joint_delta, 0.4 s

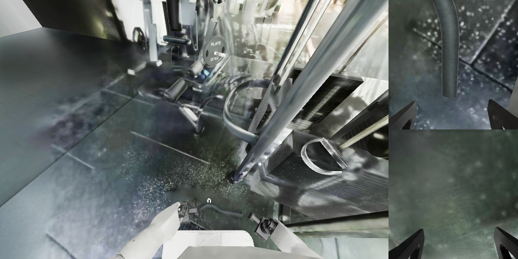R joints 15 -29 27 60 14 -26 24, 203 -358 97, 3 1 -100, 75 -67 1, 71. L joints -3 27 -48 -72 -33 29 33, 287 139 159, 10 -11 -99, -99 -11 -9, 72. Torso joints -564. Base. Camera 158 63 1213, 63 1 -78, 0 -100 -2

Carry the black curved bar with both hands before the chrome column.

R422497603521596506544501 L500500500500500500500501 B500500500
